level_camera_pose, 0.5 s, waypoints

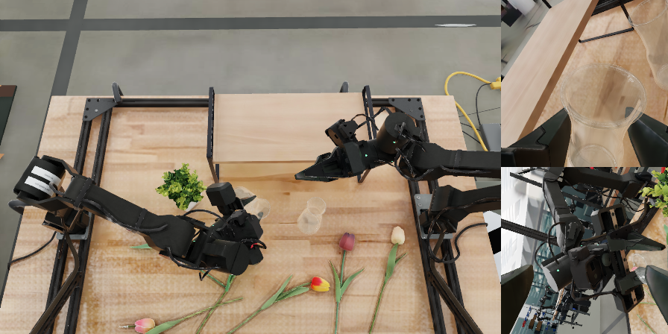R 110 741 322, -95 1 -30, -9 94 32, 81. L 9 850 291, 61 42 67, 38 59 -71, 39. Camera 1014, 0 91 42, 100 0 0
R527685331405501470491594532081 L502712323561542567538559429039

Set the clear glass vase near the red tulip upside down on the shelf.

R521687338410500457500600500081 L505698313584517551502594465000
